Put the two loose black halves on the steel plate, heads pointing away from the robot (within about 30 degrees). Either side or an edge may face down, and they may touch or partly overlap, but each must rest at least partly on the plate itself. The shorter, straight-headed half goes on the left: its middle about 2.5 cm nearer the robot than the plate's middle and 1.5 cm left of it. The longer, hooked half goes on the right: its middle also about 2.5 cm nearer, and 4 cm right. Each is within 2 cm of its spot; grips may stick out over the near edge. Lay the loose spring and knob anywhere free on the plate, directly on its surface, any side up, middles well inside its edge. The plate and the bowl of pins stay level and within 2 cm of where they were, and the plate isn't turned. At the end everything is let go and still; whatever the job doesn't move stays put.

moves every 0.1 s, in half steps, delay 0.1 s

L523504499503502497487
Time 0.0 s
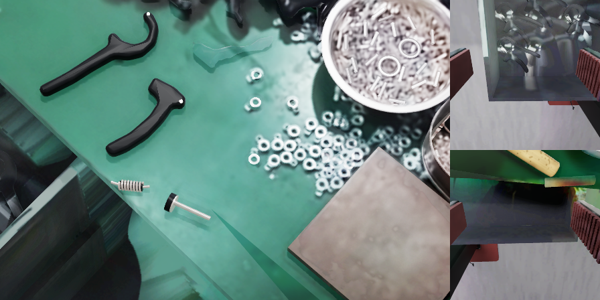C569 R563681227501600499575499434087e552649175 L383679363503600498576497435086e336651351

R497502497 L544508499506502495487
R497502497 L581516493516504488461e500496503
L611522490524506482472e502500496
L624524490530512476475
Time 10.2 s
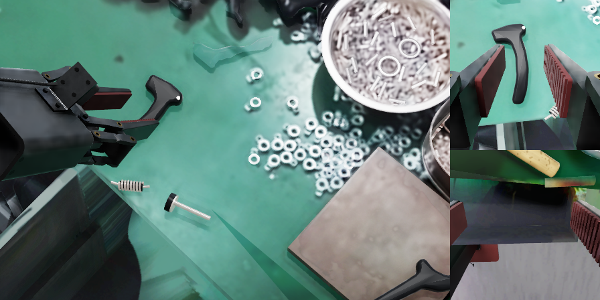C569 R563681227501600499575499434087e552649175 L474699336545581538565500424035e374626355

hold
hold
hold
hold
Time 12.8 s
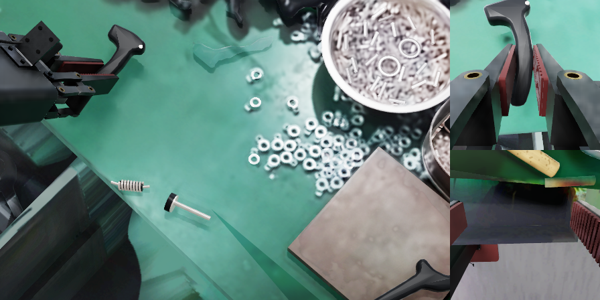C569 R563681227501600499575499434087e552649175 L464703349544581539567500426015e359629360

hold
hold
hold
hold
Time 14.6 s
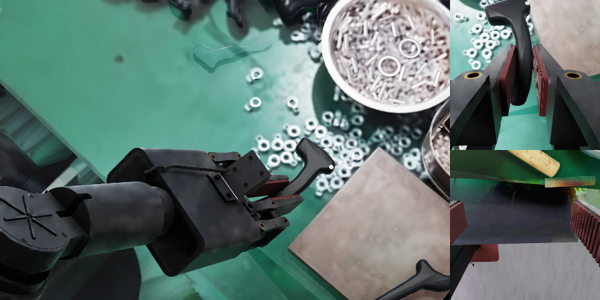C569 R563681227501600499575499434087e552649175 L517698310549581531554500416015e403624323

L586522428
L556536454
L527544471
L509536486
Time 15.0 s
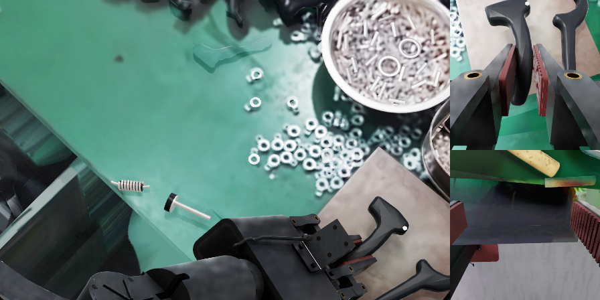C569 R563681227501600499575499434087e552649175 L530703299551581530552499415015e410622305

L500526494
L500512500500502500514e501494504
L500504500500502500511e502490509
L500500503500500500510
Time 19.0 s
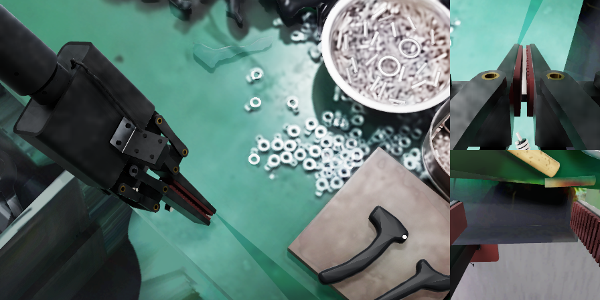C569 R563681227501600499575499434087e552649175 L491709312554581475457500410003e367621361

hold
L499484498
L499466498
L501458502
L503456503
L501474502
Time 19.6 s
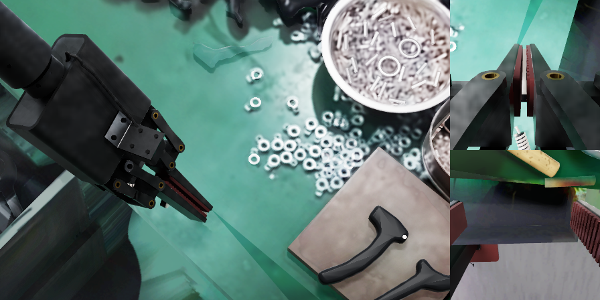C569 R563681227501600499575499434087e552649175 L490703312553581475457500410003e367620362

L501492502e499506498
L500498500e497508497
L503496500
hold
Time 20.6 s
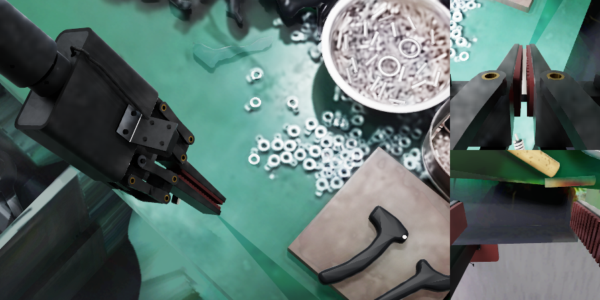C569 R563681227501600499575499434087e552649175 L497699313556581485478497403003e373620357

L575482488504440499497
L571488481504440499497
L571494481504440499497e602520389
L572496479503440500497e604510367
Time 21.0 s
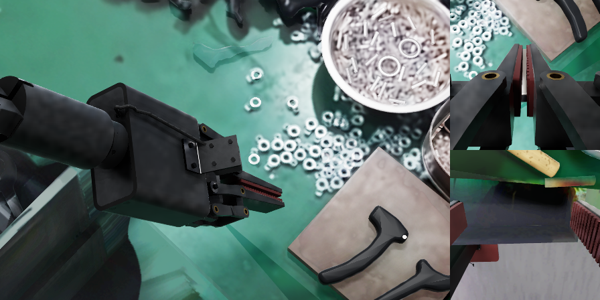C569 R563681227501600499575499434087e552649175 L512697312557581514526499403003e392622340

L575512477501444502497
L582522481502452499497
L555536481502474499497
L528544483
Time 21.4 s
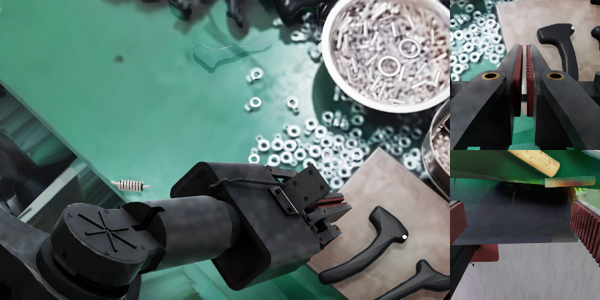C569 R563681227501600499575499434087e552649175 L527700308550580532556498417003e407622315

L512536492
L502526496
L499512498498500501514e504492499
L500504500498500501511e504488505
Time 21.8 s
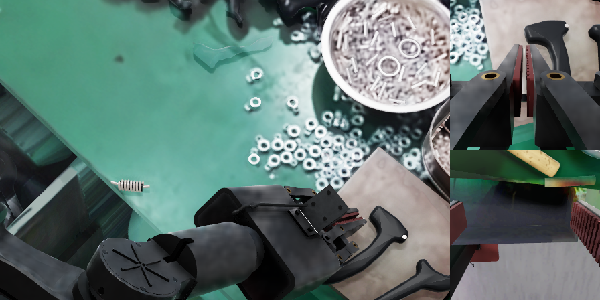C569 R563681227501600499575499434087e552649175 L529706309549581533557499418004e409623308

L501500502500500500509
hold
hold
hold
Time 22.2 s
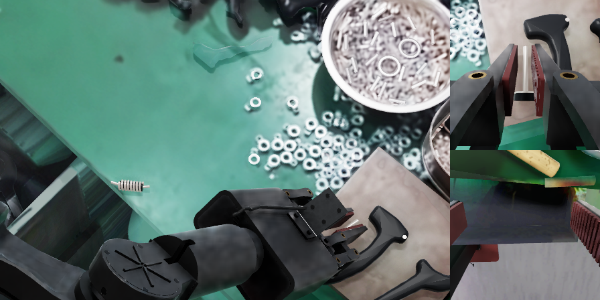C569 R563681227501600499575499434087e552649175 L528706308549581532557499418012e410621310

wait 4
L500480500501502502500
L499460498
L478450506502506499506
L457448511502512499506
L421460522503526497517
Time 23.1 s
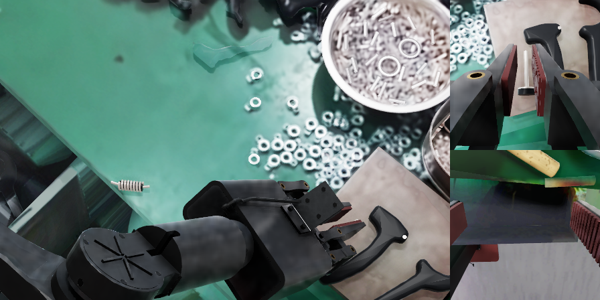C569 R563681227501600499575499434087e552649175 L524697309550581531552500415016e405620321

L390480532502536496514
L376492531502546496514
L374498538502550496508
L374504544500548497505
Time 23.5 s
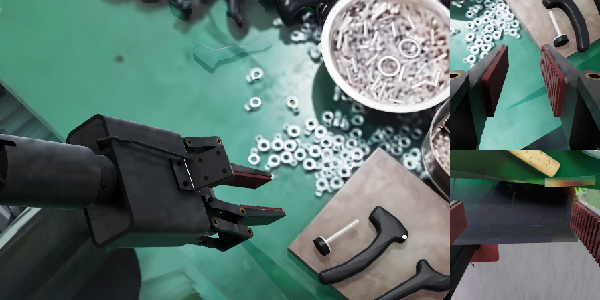C569 R563681227501600499575499434087e552649175 L501694313561578513520501402032e382622349

L373504540499546496500
L383514539499536496500
L393522535500528497500
L432528525500514500500
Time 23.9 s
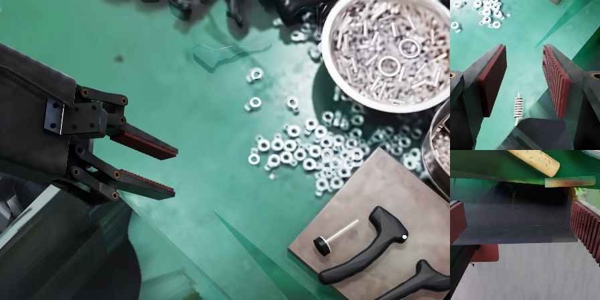C569 R563681227501600499575499434087e552649175 L477696318564576494490501401033e354620366

L468532512498504501500e456520501
L487522506e479522494
L494508500
hold
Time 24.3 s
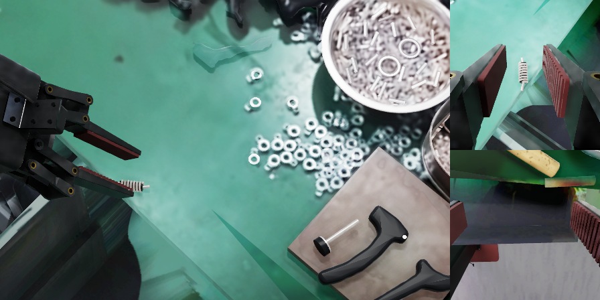C569 R563681227501600499575499434087e552649175 L472700320563577492488500401033e345622367

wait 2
L504516502499496498500
L507532502499494498500
L503542500
L502546499
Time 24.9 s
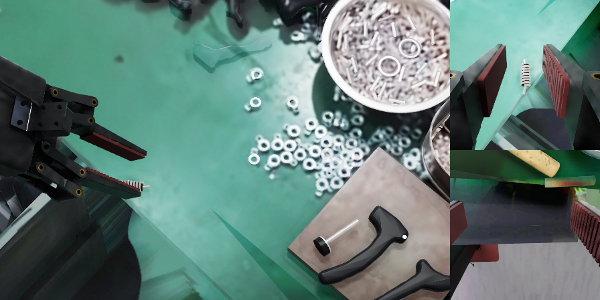C569 R563681227501600499575499434087e552649175 L474705321565576494490500400033e345625366

L500534500
L499522498e495524488
L499510498500498500466e495518491
L499504498498498501466
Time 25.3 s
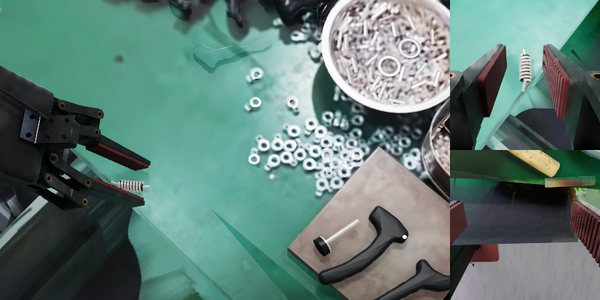C569 R563681227501600499575499434087e552649175 L474710321565576494491500400022e344628364

L500502500500500500478
L500500500500500500490
L499502498500500500490
L500500500500500500490
L498484501
L500464500
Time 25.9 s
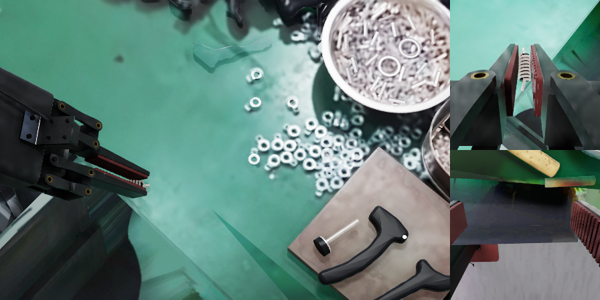C569 R563681227501600499575499434087e552649175 L473710320564577494491499400010e345628364

L500460500
L503458500
L501476502
L500492500e496506498
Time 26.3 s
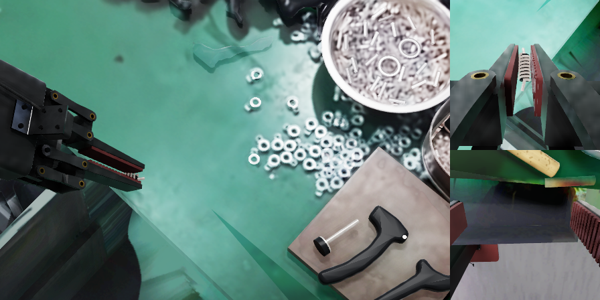C569 R563681227501600499575499434087e552649175 L474703320564576494491499400011e345626366

Le496510495
hold
hold
hold
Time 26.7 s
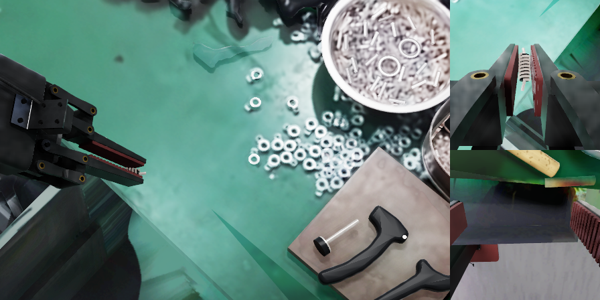C569 R563681227501600499575499434087e552649175 L474702321564576494491500400011e347626365

hold
L524492500
L547484502
L589474502500498500490
L620470501500496500490
L638476499
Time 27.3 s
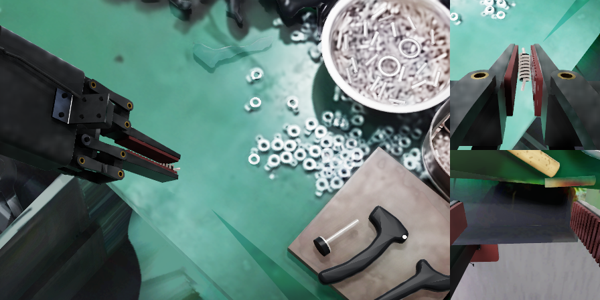C569 R563681227501600499575499434087e552649175 L490698322564577495493499400011e359625361

L642486498502496499490e617500443
L642494498500494500490e617502430
L642498493497494500490
L638506496
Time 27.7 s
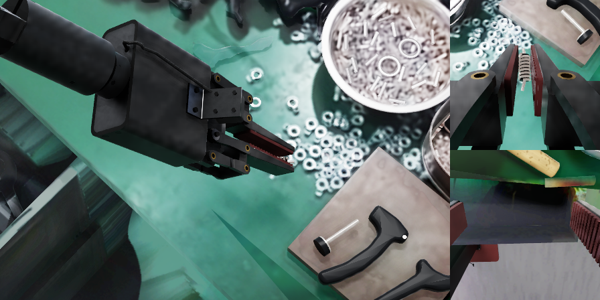C569 R563681227501600499575499434087e552649175 L519697323564577497496500400011e383623349

L632514499
L592534499
L554548495
L523540490
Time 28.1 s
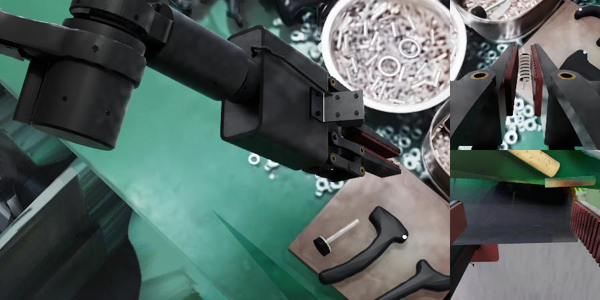C569 R563681227501600499575499434087e552649175 L540703323565576498496500400011e399621333

L506530498
L500516497500498500514
L499506498500498500511
L500502500500500500510
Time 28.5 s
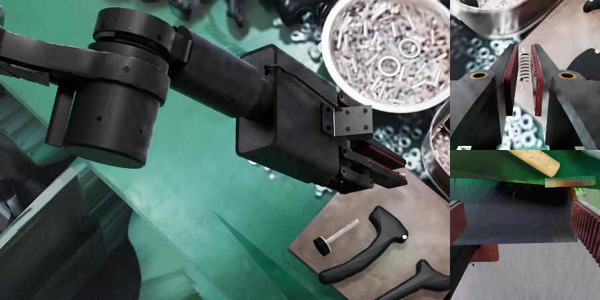C569 R563681227501600499575499434087e552649175 L541706322565576498498500400018e402623327

hold
hold
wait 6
L498474501
L499450498
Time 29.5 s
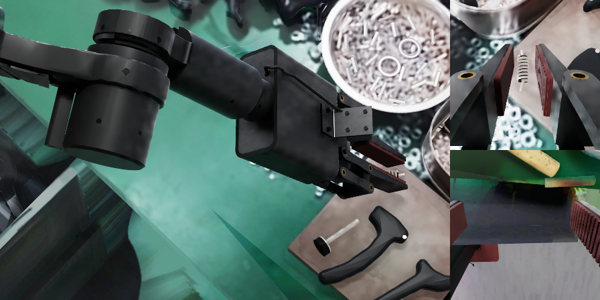C569 R563681227501600499575499434087e552649175 L540706321564577498498499400019e401622330

L472432501503502500527
L447416504503502500527
L416430504502502499540
L394446510502500499540
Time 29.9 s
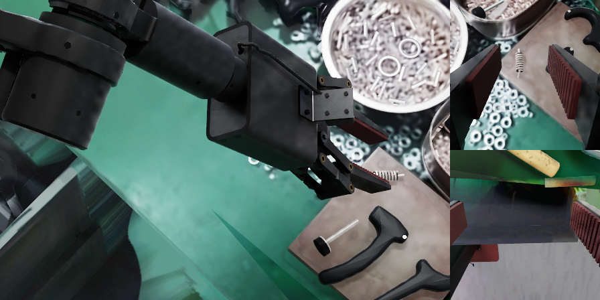C569 R563681227501600499575499434087e552649175 L531689320565576498497499400052e394619341

L413468507503502500533
L440484510501500502517e452512536
L470492505500500500505e475512514
L491498502
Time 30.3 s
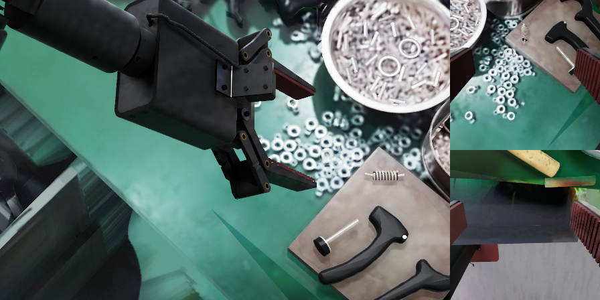C569 R563681227501600499575499434087e552649175 L517685322564577498497500400083e383619352

hold
hold
hold
hold
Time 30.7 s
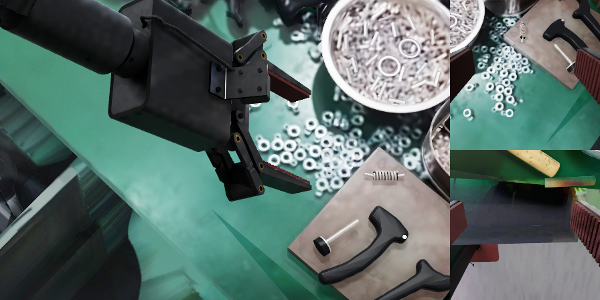C569 R563681227501600499575499434087e552649175 L516685322564577498497500400083e383619352

hold
hold
hold
hold
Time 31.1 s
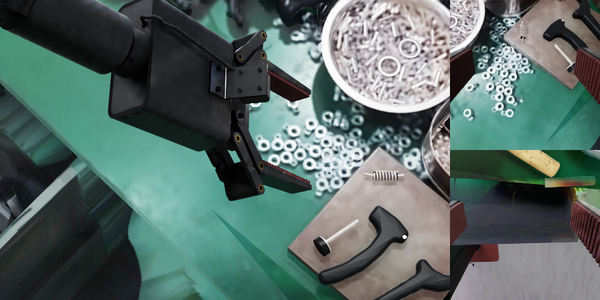C569 R563681227501600499575499434087e552649175 L516685322564577498497500400083e383619352

hold
hold
hold
hold
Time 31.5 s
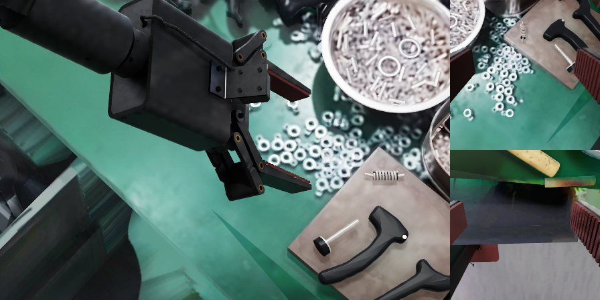C569 R563681227501600499575499434087e552649175 L516685322564577498497500400083e383619352

done
